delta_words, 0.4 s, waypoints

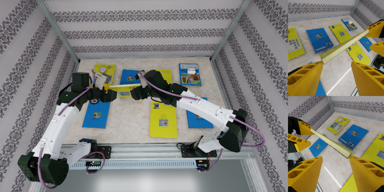R -41 603 382, -64 61 47, 72 26 64, 63. L -180 613 378, 60 62 51, 77 -28 -57, 63. Camera 848, -1 87 49, 100 1 0

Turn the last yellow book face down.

R left 17 up 13 near 60 tipaway 14 ccw 2 tipleft 9 close 1 L right 21 down 7 near 60 tipaway 13 cw 6 tipright 4 close 1
